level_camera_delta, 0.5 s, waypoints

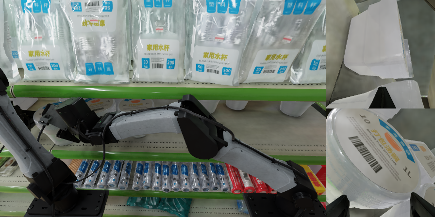R -332 389 482, -68 31 67, 39 -62 68, 62. L -477 408 551, 46 18 87, 30 -95 4, 0. Camera 512, 0 57 82, 100 0 0

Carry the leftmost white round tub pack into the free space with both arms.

R505513499501499500501 L494499503501500500500
